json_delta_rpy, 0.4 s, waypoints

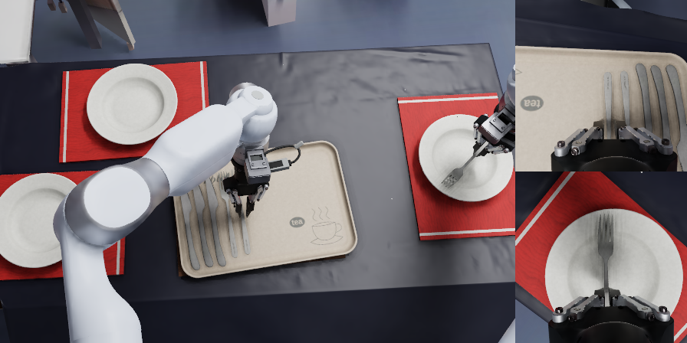R 528 -501 59, -1 2 -100, 80 60 0, 7. L 459 26 32, -35 11 -93, -5 99 14, 15. Camera 103 38 1225, 35 -4 -93, -12 -99 0

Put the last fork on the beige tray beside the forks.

{"right": {"position": {"x": -10.0, "y": 66.2, "z": 32.0}, "rotation": {"roll": 1.9, "pitch": 0.0, "yaw": -20.1}, "grip": 0.00}, "left": {"position": {"x": 37.9, "y": 55.5, "z": 22.2}, "rotation": {"roll": -16.8, "pitch": -13.7, "yaw": 19.6}, "grip": 0.29}}
